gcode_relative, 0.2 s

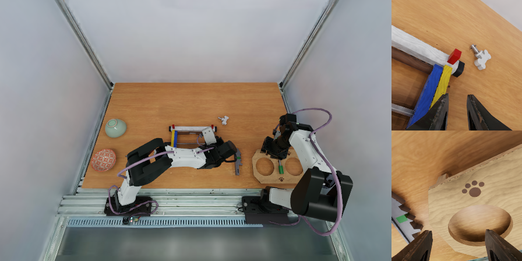R 214 -332 97, 8 10 -99, -43 -89 -12, 48. L 307 -88 86, 87 -8 -49, 19 -86 47, 19. Camera -107 4 858, 51 0 -86, 0 -100 0

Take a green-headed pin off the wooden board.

T1 G91 G1 X-14.0 Y-17.8 Z-0.3 A-1.8 B-1.4 C4.2 S48.3
T2 G91 G1 X0.0 Y0.0 Z0.0 A0.0 B0.0 C0.0 S18.4
